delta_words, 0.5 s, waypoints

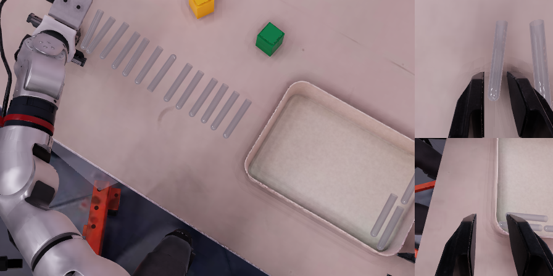R 259 824 37, -64 64 42, 45 -13 88, 28. L -229 907 430, 2 75 66, 88 30 -36, 21. Camera 922, 0 97 26, 100 0 0

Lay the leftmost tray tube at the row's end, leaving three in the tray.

R right 0 open 1 L right 3 up 10 near 1 tipaway 0 close 1
